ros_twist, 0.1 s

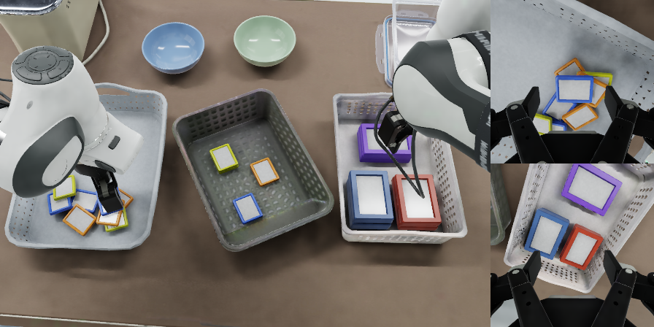R 453 -238 170, 0 -1 -100, 47 -88 1, 77. L 378 274 71, 2 2 -100, -91 -42 -3, 75. Camera 11 -2 858, 48 4 -88, 8 -100 -1

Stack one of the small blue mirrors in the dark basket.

right_twist: {linear: {x: 0.000, y: 0.000, z: 0.000}, angular: {x: 0.00, y: 0.00, z: 0.00}}
right_gripper: {position: 0.077}
left_twist: {linear: {x: -0.003, y: 0.006, z: -0.027}, angular: {x: 0.00, y: 0.00, z: 0.00}}
left_gripper: {position: 0.076}
